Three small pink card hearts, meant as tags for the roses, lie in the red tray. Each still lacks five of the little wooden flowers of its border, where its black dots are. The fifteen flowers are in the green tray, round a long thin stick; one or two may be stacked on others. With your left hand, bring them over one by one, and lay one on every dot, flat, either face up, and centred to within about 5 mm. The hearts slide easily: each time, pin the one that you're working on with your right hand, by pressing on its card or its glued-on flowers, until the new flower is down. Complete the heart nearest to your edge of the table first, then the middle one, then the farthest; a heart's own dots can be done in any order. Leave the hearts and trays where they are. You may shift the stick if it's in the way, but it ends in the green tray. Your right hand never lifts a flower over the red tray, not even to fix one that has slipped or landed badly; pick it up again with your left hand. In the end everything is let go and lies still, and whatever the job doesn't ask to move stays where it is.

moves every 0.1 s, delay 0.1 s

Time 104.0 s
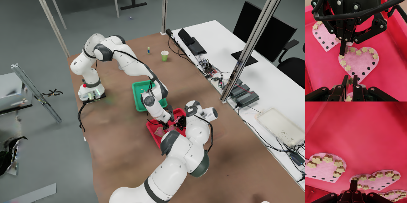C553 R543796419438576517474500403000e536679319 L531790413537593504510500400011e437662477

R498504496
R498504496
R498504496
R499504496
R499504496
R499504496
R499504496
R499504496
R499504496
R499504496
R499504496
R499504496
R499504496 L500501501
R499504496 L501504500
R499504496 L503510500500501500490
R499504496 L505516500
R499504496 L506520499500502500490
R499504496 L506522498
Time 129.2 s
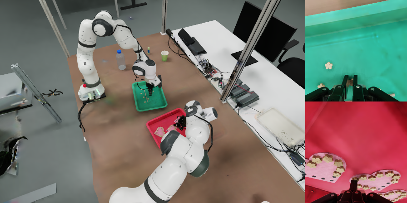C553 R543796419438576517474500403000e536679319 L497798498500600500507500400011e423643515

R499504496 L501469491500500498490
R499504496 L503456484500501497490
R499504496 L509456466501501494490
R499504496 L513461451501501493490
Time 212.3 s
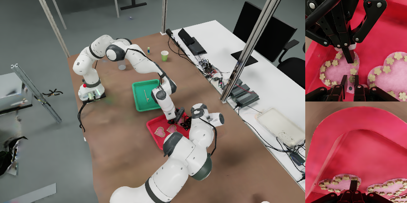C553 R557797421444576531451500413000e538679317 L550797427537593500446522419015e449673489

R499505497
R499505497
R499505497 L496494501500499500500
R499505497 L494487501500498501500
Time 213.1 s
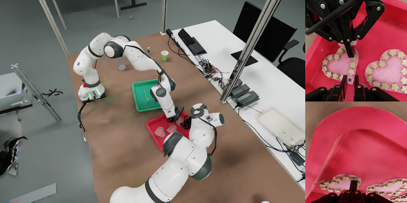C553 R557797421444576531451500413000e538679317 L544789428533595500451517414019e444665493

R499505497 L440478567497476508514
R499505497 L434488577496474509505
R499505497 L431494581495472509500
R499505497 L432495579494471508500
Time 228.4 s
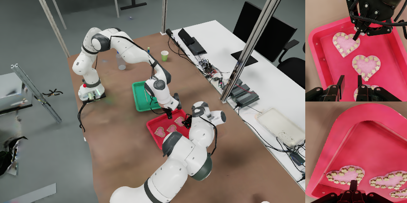C553 R560788421446577533452503413000e537672314 L534766419522597502519498402025e434654487

R506435428497501503540 L491484485496482514540
R505442422498501503540 L493487484496482513540
R500453429499500503540 L495492484496483513540
R495461438499499504540 L497495484496484513540
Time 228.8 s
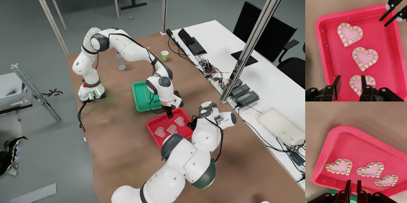C553 R567773403447578532450501413023e535660305 L530759417512599503534499406046e434654486

R489469455500499504540 L498499485496485512540
R487475468500499504540 L500502486497487511532
R485480480500500503540 L501504487497490509523
R485483487501500503535 L501505488498493506514
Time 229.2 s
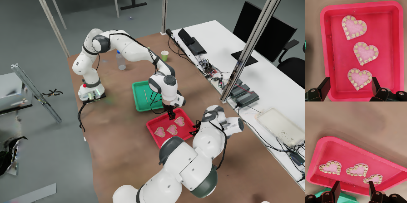C553 R568769394446578531451500413061e533654299 L530758416504600502544500410082e436656486

R485484491501500503526 L501505489498495505505
R487485492501500503516 L500504490498496504500
R488485493501500503506 L500503491498497504500
R489486494501500503500 L501502492498498503500
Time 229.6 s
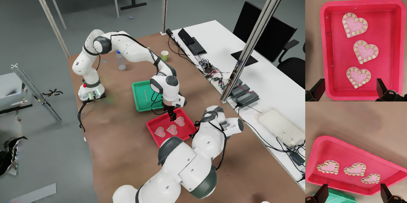C553 R567768393446578531451500413087e532653298 L529759415501600501547501412087e437658485

R490487494501500503500 L503501494
R493490495 L503499496
R496494496 L502498498
R498498498 L501498500
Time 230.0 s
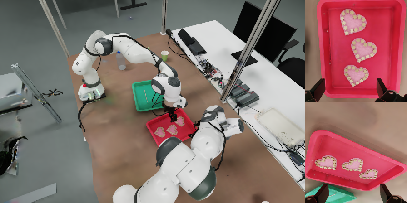C553 R565765391444577532451500413087e530651297 L530759413499600500548500412087e439660484

hold
R500502502
R501502503 L498500501
R501501503 L498500501
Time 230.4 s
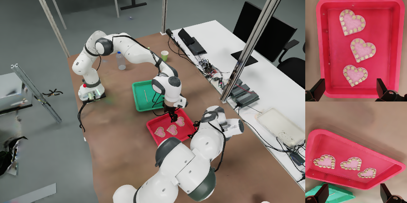C553 R564765391444576531451500413087e530650296 L530759413499600499548500412087e439660484

R502501503 L498500502
R502502503 L499500502
R502502502 L499500502
R502502502 L499500502
R502502502 L499500502
R502502502 L499500502
R502502503 L499500502
R502501503 L499500502
R502500503 L499500502
R502500502 L499500502
R502500501 L499499502
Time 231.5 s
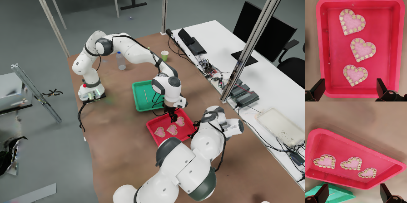C553 R564765391444576532451500413087e530651296 L530759413499600500548500412087e439660484

L500499502
L500498502
L500498502
L500499501
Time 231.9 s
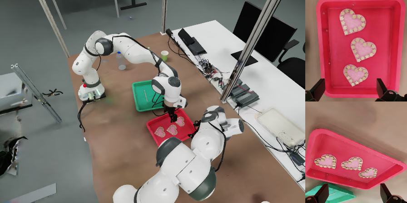C553 R565765391444576532451500413087e530651297 L530759413499600500548500412087e439660484

hold
hold
hold
hold
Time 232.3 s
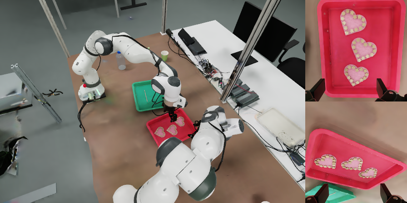C553 R565765391444576532451500413087e530651297 L530759413499600500548500412087e438660484

hold
hold
hold
hold
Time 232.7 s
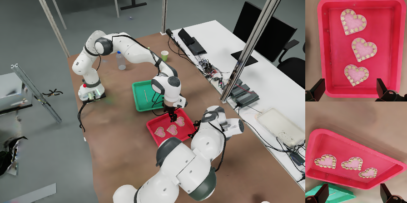C553 R565765391444576532451500413087e530651297 L530759413499600500548501412087e438660484

hold
hold
hold
hold
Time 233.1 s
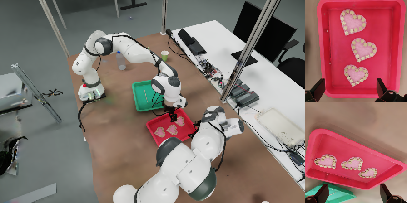C553 R565765391444576532451500413087e530651297 L530759413499600500548500412087e438660484

hold
hold
hold
hold
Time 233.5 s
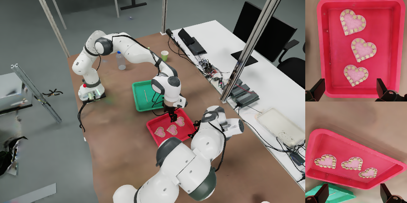C553 R565765391444576532451500413087e530651297 L530759413499600500548500412087e438660484

done
